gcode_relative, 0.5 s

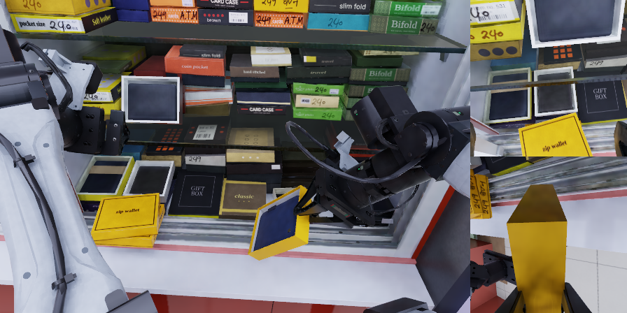R 140 -90 195, 23 58 -78, 3 -80 -59, 26. L 188 274 292, 85 2 -53, 1 -100 -4, 98. Camera -228 -1 538, 83 7 -55, 10 -99 2

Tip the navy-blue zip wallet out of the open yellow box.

T1 G91 G1 X36.5 Y-86.5 Z-37.8 A-27.5 B4.6 C-2.4 S23.1
